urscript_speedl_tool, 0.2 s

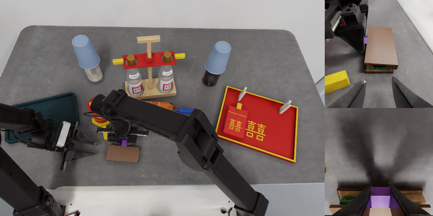R -115 726 230, -2 98 -17, 100 0 -8, 20. L -221 709 201, 91 40 -6, -7 0 -100, 31. Camera 747, 3 89 46, 100 -3 0

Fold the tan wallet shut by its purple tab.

speedl(in_tool([0.001, -0.001, 0.000, -0.03, -0.01, 0.00]), a=5) # right
rq_move(164) # right
speedl(in_tool([0.000, 0.000, 0.000, 0.00, 0.00, 0.00]), a=5) # left
rq_move(169) # left
